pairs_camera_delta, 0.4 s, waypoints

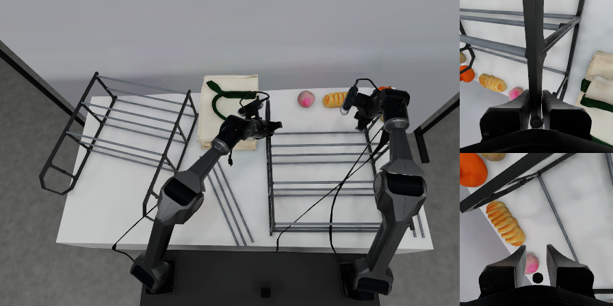R 455 -139 993, 5 2 100, -44 90 0, 25. L 140 -79 1004, 52 -1 85, -84 18 52, 13. Camera 1084, -8 -38 -92

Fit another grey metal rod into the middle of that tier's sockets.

R: position x=+99 y=+44 z=-84 rotation rx=+2.4 ry=+3.6 rz=+24.2 grip=+1 | L: position x=+2 y=+0 z=+0 rotation rx=+0.0 ry=+0.0 rz=+0.1 grip=-13
